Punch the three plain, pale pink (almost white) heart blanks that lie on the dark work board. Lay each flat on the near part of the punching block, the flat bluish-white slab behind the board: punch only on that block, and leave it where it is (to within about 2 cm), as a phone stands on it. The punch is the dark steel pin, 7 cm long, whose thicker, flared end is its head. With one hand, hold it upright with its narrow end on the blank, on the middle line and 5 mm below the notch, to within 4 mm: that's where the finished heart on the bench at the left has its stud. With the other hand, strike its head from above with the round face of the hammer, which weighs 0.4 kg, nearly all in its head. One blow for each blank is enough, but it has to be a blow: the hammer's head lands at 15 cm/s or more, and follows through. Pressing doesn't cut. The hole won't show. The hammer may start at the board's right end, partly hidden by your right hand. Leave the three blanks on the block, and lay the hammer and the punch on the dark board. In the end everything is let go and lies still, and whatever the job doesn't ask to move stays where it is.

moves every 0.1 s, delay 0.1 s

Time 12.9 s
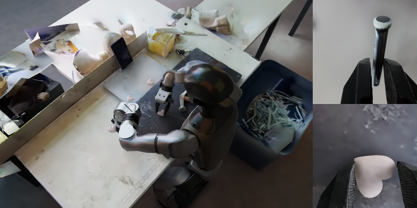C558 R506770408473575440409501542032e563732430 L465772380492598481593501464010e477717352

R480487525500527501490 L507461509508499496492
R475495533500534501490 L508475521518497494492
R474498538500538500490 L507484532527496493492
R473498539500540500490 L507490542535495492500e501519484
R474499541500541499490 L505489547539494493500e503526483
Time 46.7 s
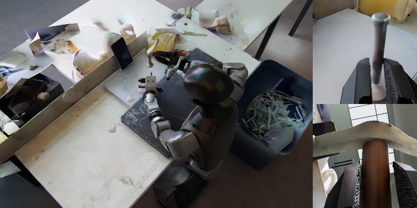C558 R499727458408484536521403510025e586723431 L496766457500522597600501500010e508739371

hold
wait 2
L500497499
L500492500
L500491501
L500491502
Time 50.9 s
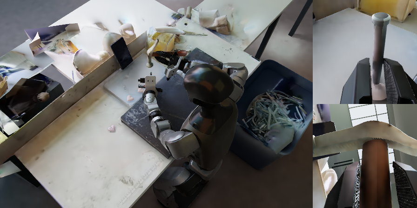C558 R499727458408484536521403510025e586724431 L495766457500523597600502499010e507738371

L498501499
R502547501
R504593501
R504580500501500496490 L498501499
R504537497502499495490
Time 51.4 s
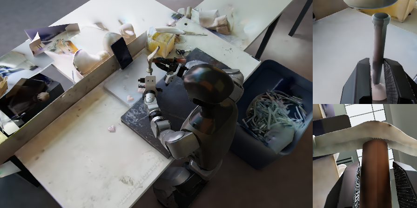C558 R499741459411474537531405508025e583730429 L495766457500523597600501499010e507738371

R504514495498498489490
R504503496497499490490
R503504496496500492490
R501507498496501495490
R500508499497500497490
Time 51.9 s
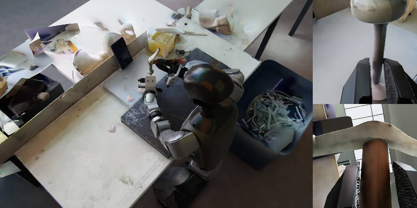C558 R500741458409481536523403507025e583730429 L495766457500523597600501500010e508739371

R501508499498500497490
R501508499498500497490
R501508499498500497490
R500508499498500497490
R500507499499500497490
R501507499
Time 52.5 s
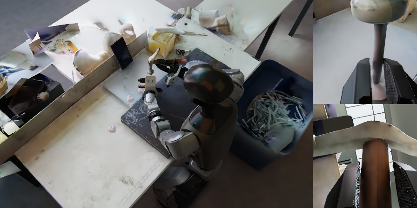C558 R500741458409481537523403508025e583729429 L495766457500523597600501500010e507739371

R501506499
R501506499
R501505499
R501505499
R501505499
R500505499
R500494499
R501482500
R507480500498500499490
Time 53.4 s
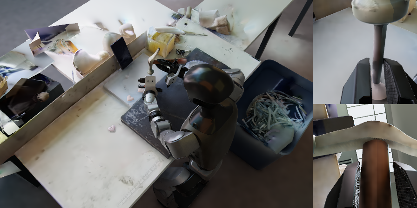C558 R500740458408484536520402508025e585728429 L495766457500523597600501499010e507739371

R512478502499501500490
R523484502498503494490 L500492500
R532490500497505487490 L500484500
R528498491490507486490 L500478495496502502491
R516499482485507489490 L501471491494505505491
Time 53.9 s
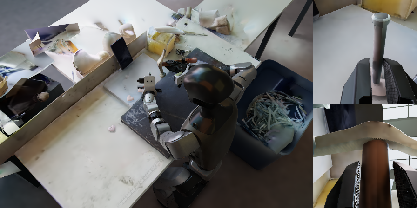C558 R513745458410511541496402517025e594719429 L494766456499527596600500501010e507740368

R507509476478508491490 L502473481487511509491
R505517476475509490490 L503481472480515512491
R502516477471510495490 L501490463472518514491
R501513479468510498490e500515495 L502492461469519515491
R499508483466510502490e502515494 L501494460468520515491
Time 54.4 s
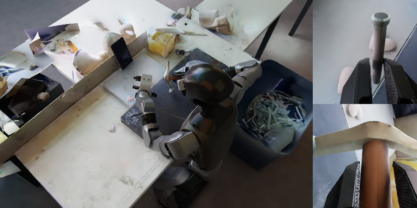C558 R520758446423549540480421558025e598716427 L490762442507558581598511483010e498740362

R498505485466510504490 L501498459467519514491
R496505488466510505490 L498500457466519515491
R497508490465510506490 L498501457466519514491
R497510493466510506490 L497502456465519514491
R497511493466510507490 L496503455465518514491
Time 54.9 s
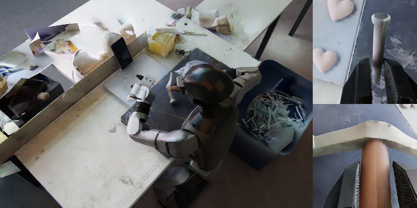C558 R523766438429568518491466593025e598721424 L488762422507592538585515449010e485723364

R495509496473508506490 L494505457468517513491
R495506499481506506490 L493506459470515512491
R494503503490503506490 L494514470479512509491
R494502503495502505490 L496521481486509506491
R494502504498502505490 L498520494494506503491
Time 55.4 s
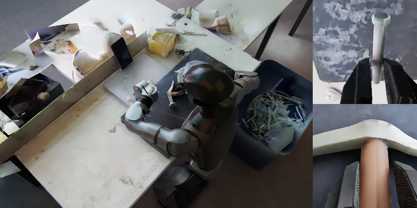C558 R523772435427568500500500600025e598726422 L486767404494600493571499429010e483712367

R495503504499501504490 L498514503500503502491
R495500504500501503490 L497508507503502501491
R496499504 L498505509503502501491
R497499504 L499499510503502501491
R497499504 L499497509503502501491
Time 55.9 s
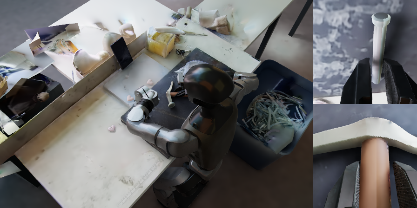C558 R522773435425566497500504600025e597727422 L486775401493599487569496428010e484716368

R497499504 L499495508503502501491
R497499504 L499495508503502501491
R498499504 L499495508503502501491
R498499504 L499495508503502500491
R497499504 L499496507503502500491
R498499504 L500496506
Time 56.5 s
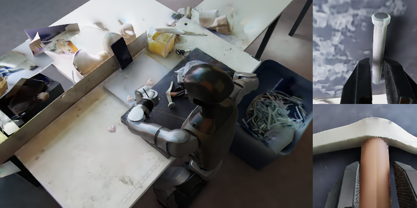C558 R522773435425566497500504600025e597727422 L485775402492599488568497427010e484716368

R498499504 L499497503e500494502
R497499504 L500498502
R498499504 L502501498
R498499504 L502502497
R498499504 L501502498
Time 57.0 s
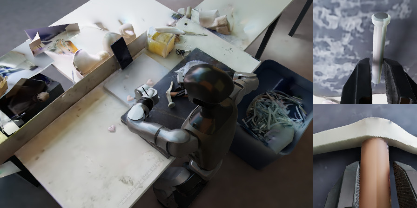C558 R522773435425566497500504600025e597727422 L485773404492599491568499426010e484715368

R498499504
R498499503
R498499503
R498499503
R498499503
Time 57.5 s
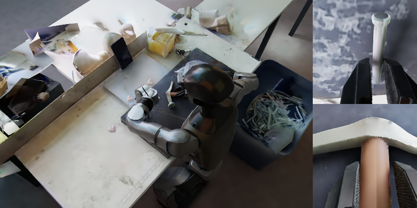C558 R522773435425566497500504600025e597727422 L485774403492599490568498426010e484715368

R498499503501501501530 L499501500
R498499503501501501530 L499503500
R498497504501501501524 L500504500500500500514
R498496504502501501506 L500503500500500500511
R498489503 L500500501500500500524
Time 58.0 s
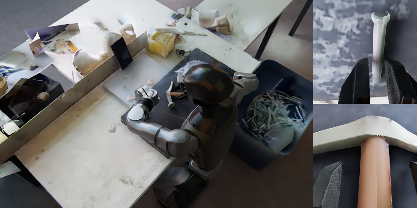C558 R522774435425566498501504600054e598727422 L485775403492599490568498426016e484715368

R498483502 L500499501500500500516
R503471500 L501492501500500500509
R507462499 L501485501
R507463498 L503472503
R504467498 L506464505
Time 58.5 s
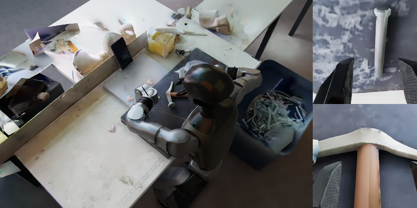C558 R524764436426567500501502600055e600722423 L485771403492599491568499426036e484713368

R501480499 L508465506
R499489500 L507472504
R499496500 L505485502
R499498501 L503493501e502490502
R500498501 L501497500e501493502
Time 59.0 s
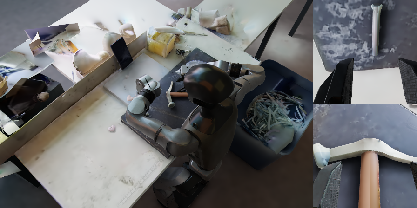C558 R525758436425566499501502600055e602717423 L487760405491599491567499426036e484705370

L501498500
hold
hold
hold
hold
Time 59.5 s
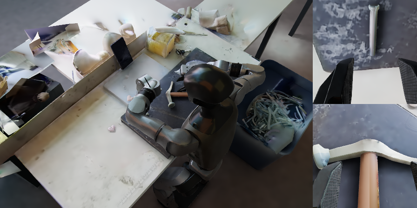C558 R525758436424565500501502600055e602717423 L488759405492599490568498427036e484703370

hold
hold
hold
hold
hold
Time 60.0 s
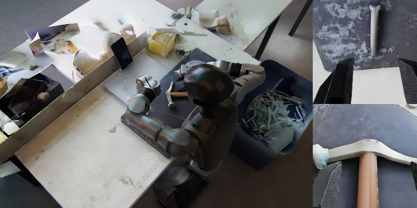C558 R525758437424565500502502600055e602717423 L487759405492599490568498426036e484703370

hold
hold
hold
hold
hold
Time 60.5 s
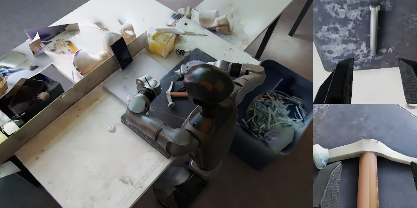C558 R525758437424565500502502600055e602717423 L488759405492599490568498426036e484703370

hold
hold
hold
hold
hold
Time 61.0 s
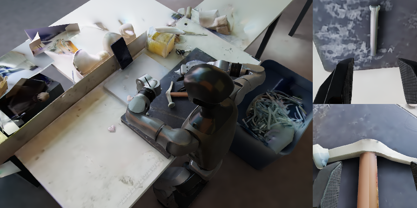C558 R525758437424565500502502600055e602717423 L488759405492599490568498426036e484703370

done
